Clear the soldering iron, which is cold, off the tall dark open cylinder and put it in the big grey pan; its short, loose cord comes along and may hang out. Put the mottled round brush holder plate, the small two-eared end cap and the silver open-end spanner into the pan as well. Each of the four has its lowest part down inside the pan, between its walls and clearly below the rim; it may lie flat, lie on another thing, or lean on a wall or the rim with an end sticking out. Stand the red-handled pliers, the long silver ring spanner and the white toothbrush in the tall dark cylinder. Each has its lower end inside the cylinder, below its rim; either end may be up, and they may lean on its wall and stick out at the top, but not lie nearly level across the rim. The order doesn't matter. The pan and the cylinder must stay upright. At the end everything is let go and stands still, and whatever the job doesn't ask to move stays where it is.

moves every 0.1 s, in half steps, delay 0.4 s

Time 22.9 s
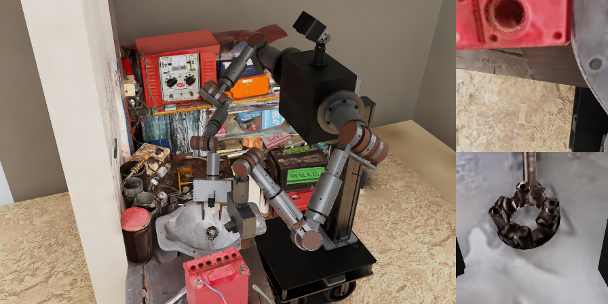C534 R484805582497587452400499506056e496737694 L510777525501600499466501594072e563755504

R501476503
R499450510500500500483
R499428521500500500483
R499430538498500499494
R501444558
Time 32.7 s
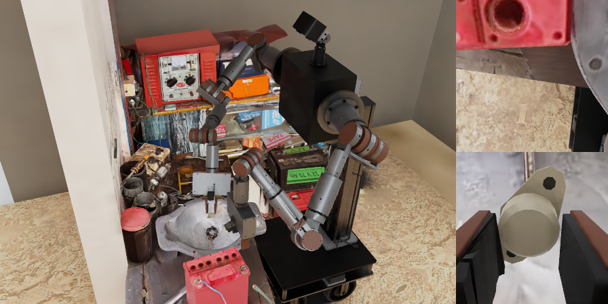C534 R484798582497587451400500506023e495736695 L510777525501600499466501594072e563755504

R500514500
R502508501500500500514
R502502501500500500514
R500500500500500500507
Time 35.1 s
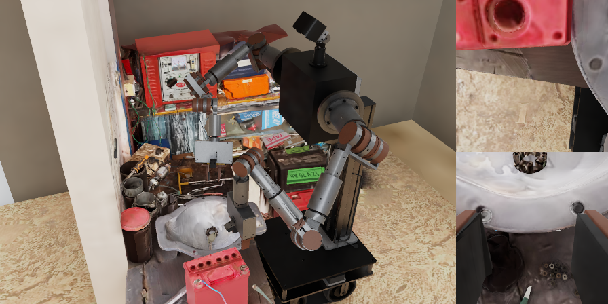C534 R486777606497587451400500506034e474739714 L510777525501600499466501594072e563755504

R367514552483516494500e452532593
R335512575480520495500e449534620
R318510599479522499500e453530638
R306504622479526505500e459526651
R318496635480524510500e472516649
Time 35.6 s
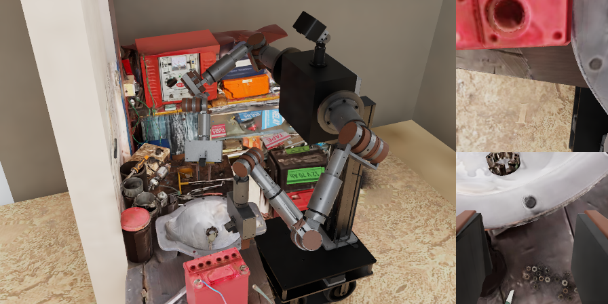C534 R472778610497584445401504511034e469742724 L510777525501600499466501594072e563755504

R331490639483524513500e482506644
R363486627489520513500e492498618
R399484604493514513500e497494592
R443490565497510508500e499494555
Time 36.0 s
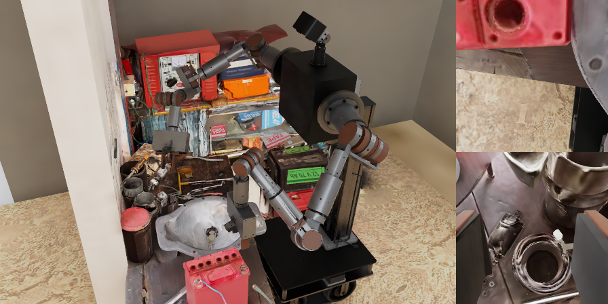C534 R434778632486573433404506526034e459748752 L510777525501600499466501594072e563755504

R478498526e501498522
R496500505
hold
hold
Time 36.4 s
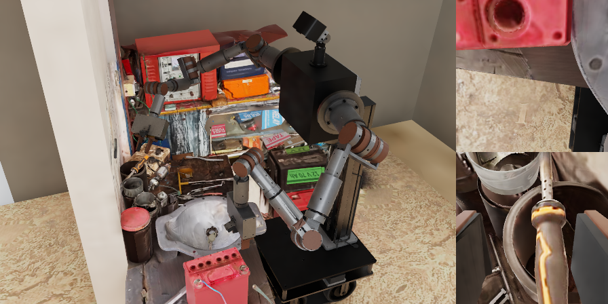C534 R408775656471565430407500538034e457748775 L510777525501600499466501594072e563755504

hold
R496508492
R493516485500498500500
R492520482
R492520482498498499500
R494518481
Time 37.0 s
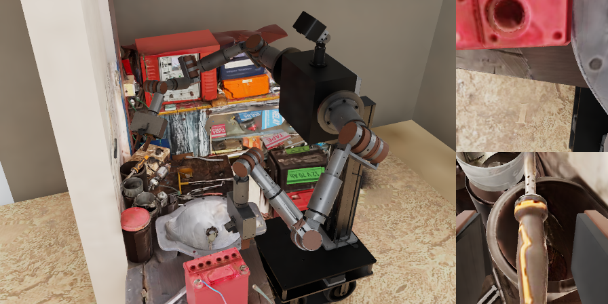C534 R406775657470565430408499539034e457748777 L510777525501600499466501594072e563755504

R492518482500498500500
R492518480
R496512488
R498514493500498500500
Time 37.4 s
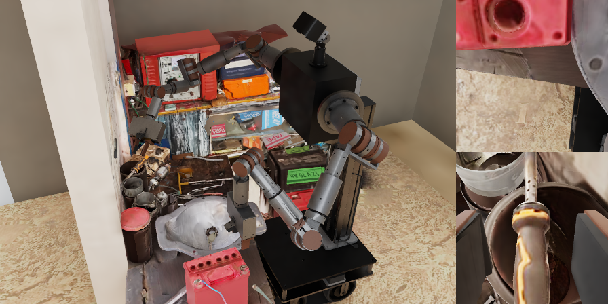C534 R404779653471564429407499537034e458750773 L510777525501600499466501594072e563755504

R498522493
R496526492
R499528491
R499526491500498500500
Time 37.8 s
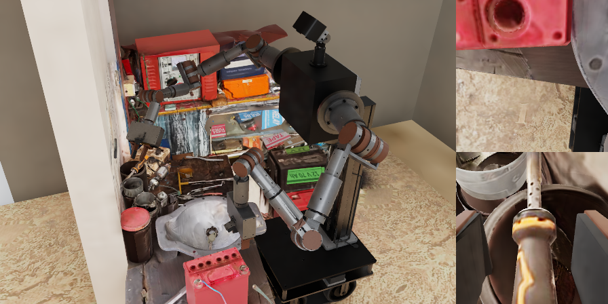C534 R403782650472564429407500536034e459751769 L510777525501600499466501594072e563755504

R498518495
R499512497
R500508500
R502508501
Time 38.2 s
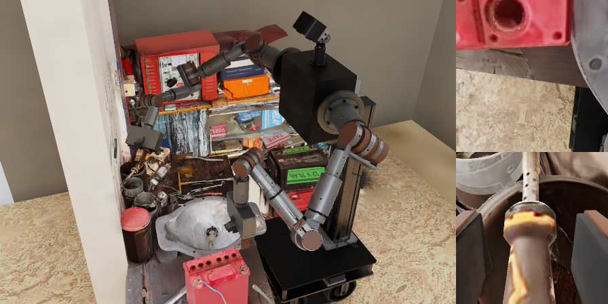C534 R402787648472564428407499536034e460753768 L510777525501600499466501594072e563755504

R500508500
R500504500500500500467
R500502500500500500467
R500500500500500500488
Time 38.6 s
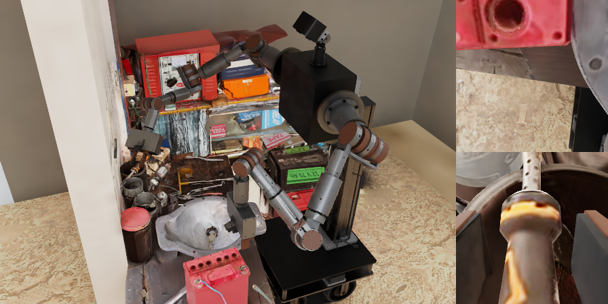C534 R402790648473564428406499535034e460754767 L510777525501600499466501594072e563755504

R500500500500500500492
R501500498500500500492
R500500500500500500492
R500494500
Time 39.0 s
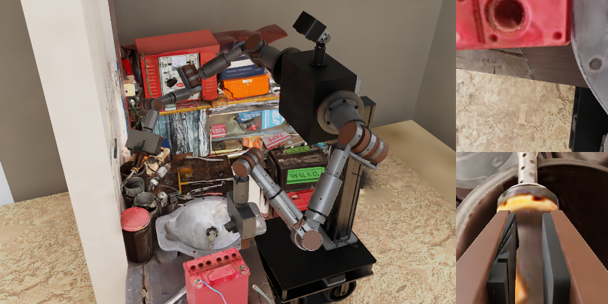C534 R402791648473564428406499535009e461755767 L510777525501600499466501594072e563755504

R500488500
R500472500
R500460500
R504432499
R511410500
R519402500
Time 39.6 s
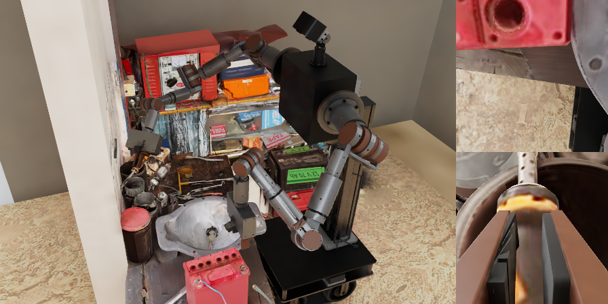C534 R402790648473565429406500535009e460754767 L510777525501600499466501594072e563755504

R527404503
R528406504
R529406502
R529404502
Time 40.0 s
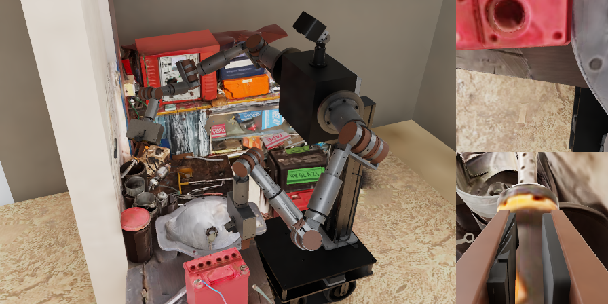C534 R405775648474565429406500535009e457748767 L510777525501600499466501594072e563755504

R529406502
R531406503
R531404503
R516444502
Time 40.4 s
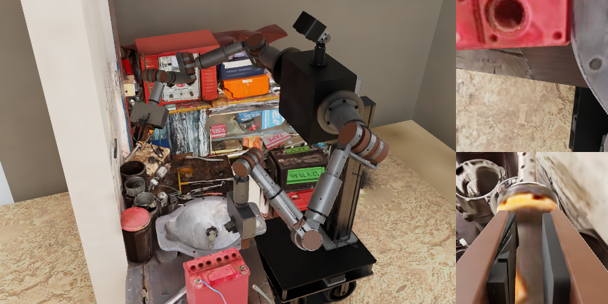C534 R411755649473565429406500535009e453739768 L510777525501600499466501594072e563755504

R503484499
hold
hold
R501506490e501502492
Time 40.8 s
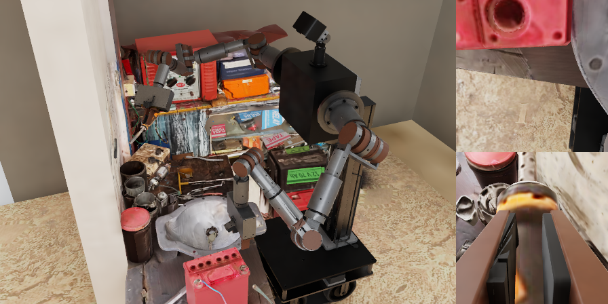C534 R418736650473565429406500535009e450730767 L510777525501600499466501594072e563755504

R508522465501500496492e503508467
R523544430503498491492e510514436
R540564400505498487492e518518409
R563582378509498486492e530520387
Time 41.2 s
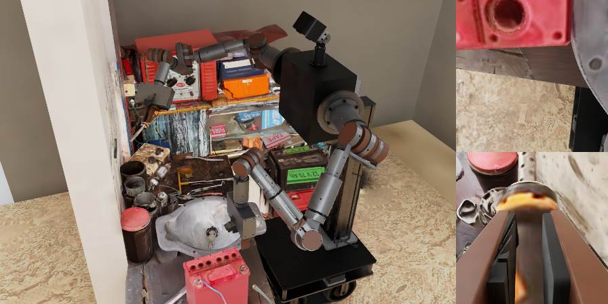C534 R418736649473564429406499535009e450729765 L510777525501600499466501594072e563755504

R588596361513494488492e543520369
R614602354515492488492e558518361
R635606359516492491492e573514360
R653604370517490495492e586510367
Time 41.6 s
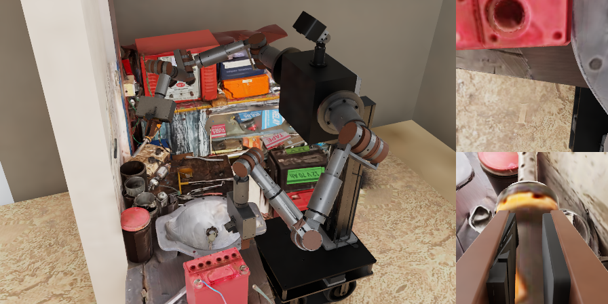C534 R423747633478568431407505535009e454732751 L510777525501600499466501594072e563755504

R656596390520490499492e594502379
R659582406519488500492e599496389
R648568425516488503492e594494410
R628552446513490507492e582492432
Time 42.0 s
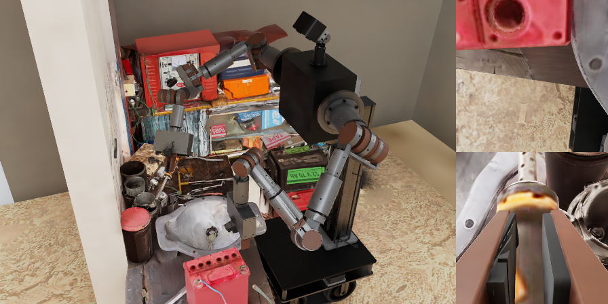C534 R447769604486577438406508532009e466735723 L510777525501600499466501594072e563755504

R591536466509492505492e560494456
R558518480504494501492e537496475
R522506493e513498492
hold
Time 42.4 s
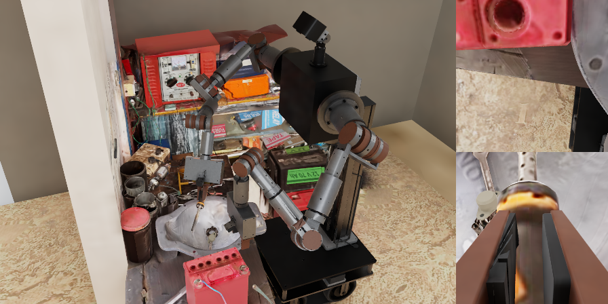C534 R477787586488585448403502526009e485735701 L510777525501600499466501594072e563755504

hold
hold
hold
R499512497
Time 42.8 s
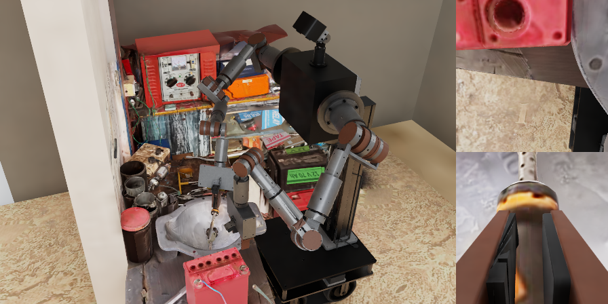C534 R488790582489586450403501522009e493734695 L510777525501600499466501594072e563755504

R499524496501502503492
R499528496
R502526494
R499526496
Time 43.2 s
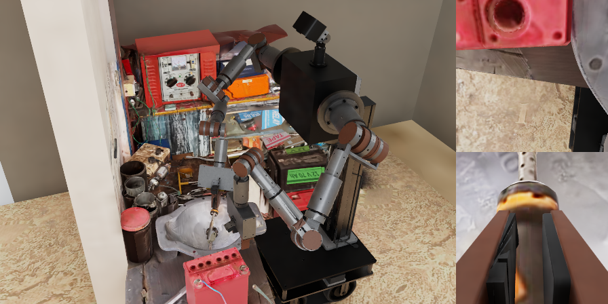C534 R487790582489586450403500522009e493734695 L510777525501600499466501594072e563755504

R499528496
R501522498
R500514500
R500506500500500500522
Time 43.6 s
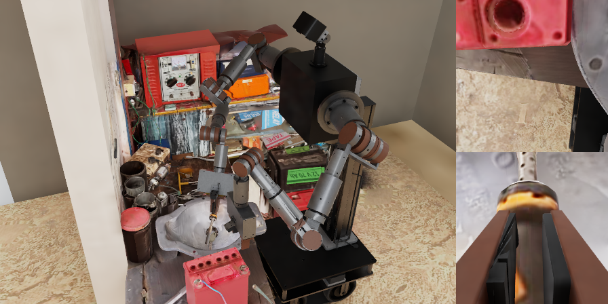C534 R487796581487586451403499524009e495735694 L510777525501600499466501594072e563755504

R503500499500500500522
R500500500500500500509
hold
hold
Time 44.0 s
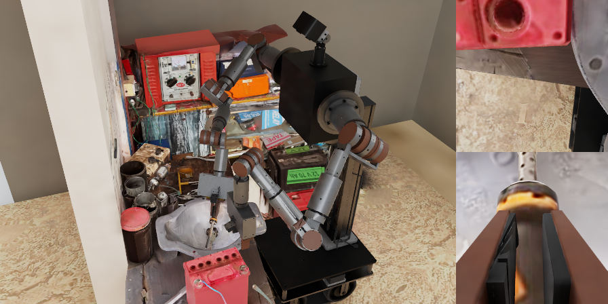C534 R487799580487586450403499523015e496736694 L510777525501600499466501594072e563755504

hold
R502488501
R501476503
R502448513
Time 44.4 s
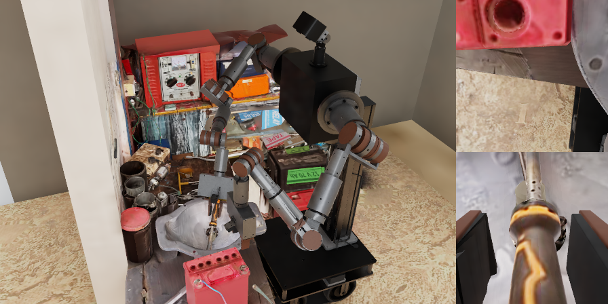C534 R487799580487586450403499523030e497736694 L510777525501600499466501594072e563755504

R505422523
R510426544
R511442563
R514446569
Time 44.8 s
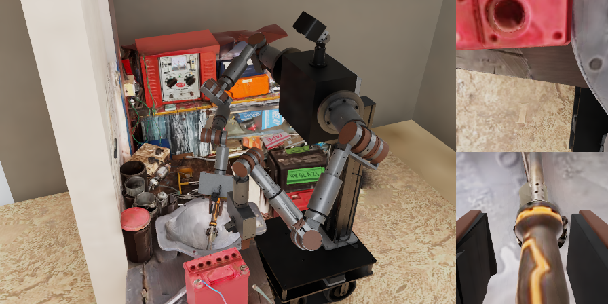C534 R488795580487586450403499523030e495736695 L510777525501600499466501594072e563755504

R512450572e441488545
R505472540e463486527
R497492508
hold
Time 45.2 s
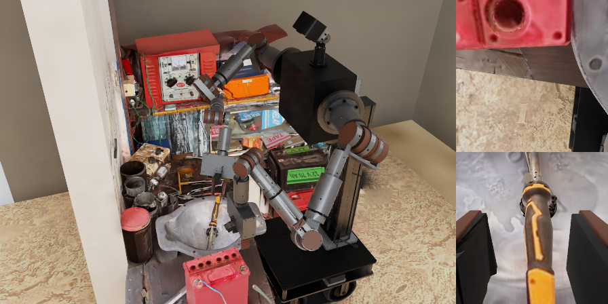C534 R491780591487586450403499523030e485735701 L510777525501600499466501594072e563755504

hold
hold
R499502504501502498500e499506504
R495508515499506491500e498524512
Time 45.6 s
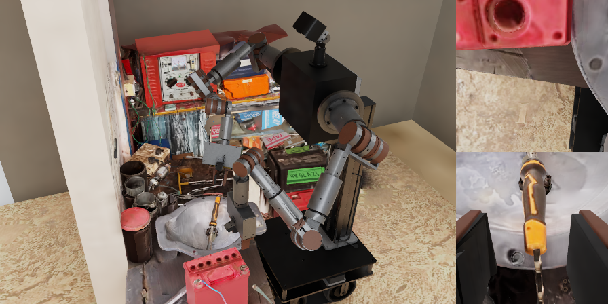C534 R492775599487586450403499523030e479734707 L510777525501600499466501594072e563755504

R487516531500514483500e497550527
R474524550500522477500e499570540
R459534568499530472500e502588554
R438548590500538470500e507602568
R418560615503546469500e515608582
R408572644506552470500e525610592
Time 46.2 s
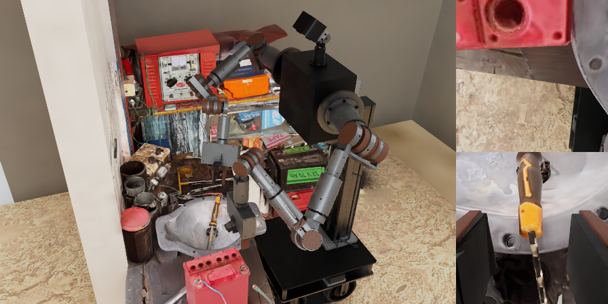C534 R490778603491587451405507530030e479741710 L510777525501600499466501594072e563755504

R402590673512558472500e536606602
R405600702517564476500e543600611
R417602725519566481500e551592620
R435598742524566485500e554578621
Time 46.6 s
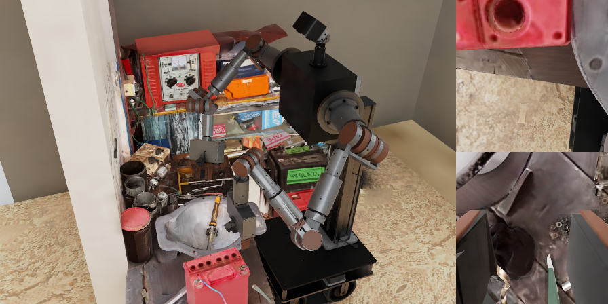C534 R475788625495589454423526558030e481762726 L510777525501600499466501594072e563755504

R459586745527562490500e558562618
R476568734527556495500e555548609
R491546709527548497500e547532595
R505532672523540500500e540522578
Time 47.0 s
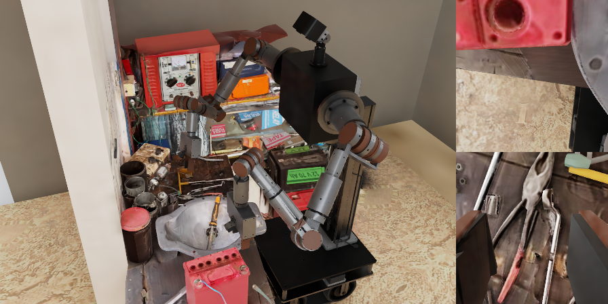C534 R455808670491595469463525590030e490782749 L510777525501600499466501594072e563755504

R508520626519528500500e532512558
R506510572511514500500e516506533
R503504527504506499500e508502513
R500500506
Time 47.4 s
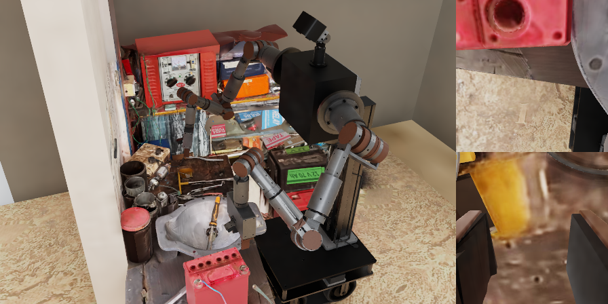C534 R450820717487599494503507600030e500792770 L510777525501600499466501594072e563755504

hold
hold
hold
R502512501499500496500
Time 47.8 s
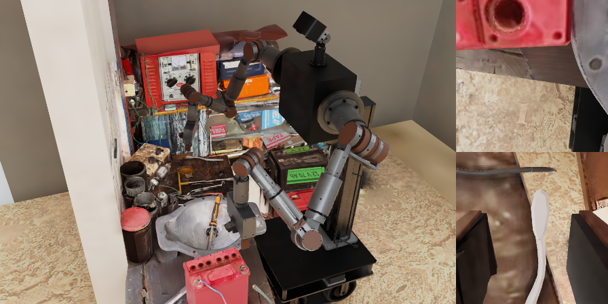C534 R451822731487599502514500599030e504793777 L510777525501600499466501594072e563755504

R504524501497500490500
R505526504498500489500
R506526506500500489500
R505526504498498489500e495496515
R504526501498498493500e496496518
R501528504501500496500
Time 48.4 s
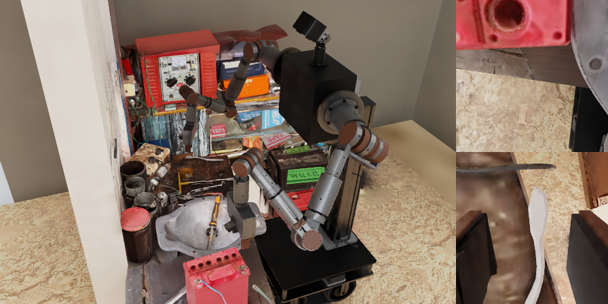C534 R451825732491600502514500599030e504793778 L510777525501600499466501594072e563755504

R503528503
R504526501499500496500
R502518501
R500510500
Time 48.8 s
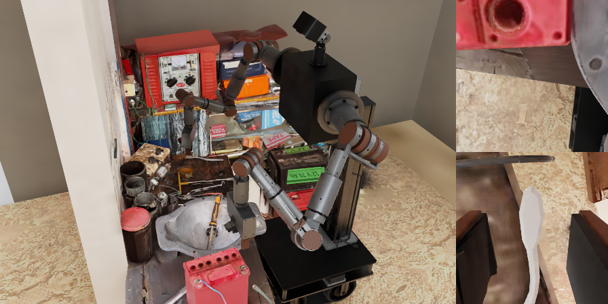C534 R452830733497600501513500599030e504793780 L510777525501600499466501594072e563755504

R500508500
R502506501500500500470
R502502501500500500470
R500500500500500500491
